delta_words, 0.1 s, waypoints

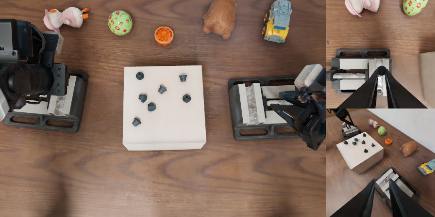R 219 509 155, -60 61 51, 65 0 76, 27. L -244 610 248, 7 91 40, 99 -3 -10, 15. Camera 712, -1 96 27, 100 1 0

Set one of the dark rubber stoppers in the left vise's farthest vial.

R left 1 tipaway 0 open 1 L left 4 down 12 near 2 tipaway 0 close 3
